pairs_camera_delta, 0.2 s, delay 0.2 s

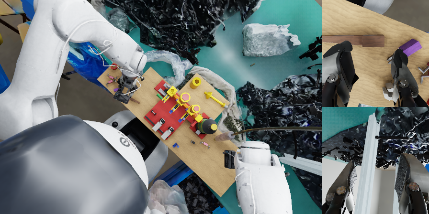R 404 203 686, 53 21 82, 6 -98 21, 51. L -187 -79 906, -29 49 82, -91 -40 -9, 46. Camera 985, 0 -8 -100

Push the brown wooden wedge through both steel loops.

R: position x=+0 y=+0 z=+0 rotation rx=+0.1 ry=+0.0 rz=+0.0 grip=+1 | L: position x=-2 y=+8 z=+9 rotation rx=-0.1 ry=-0.2 rz=+0.0 grip=+2
